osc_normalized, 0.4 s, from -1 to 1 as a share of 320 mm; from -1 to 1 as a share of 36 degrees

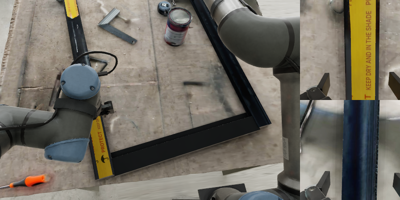R 914 -405 52, 22 4 -97, 16 -99 -1, 87. L 341 117 63, 12 11 -99, 17 -98 -9, 87. Camera 79 -2 744, 41 -12 -90, -12 -99 7

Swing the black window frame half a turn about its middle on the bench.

[0.000, 0.001, -0.077, 0.000, 0.000, 0.000, -1.00, 0.000, 0.001, -0.076, 0.000, 0.000, 0.000, -0.99]
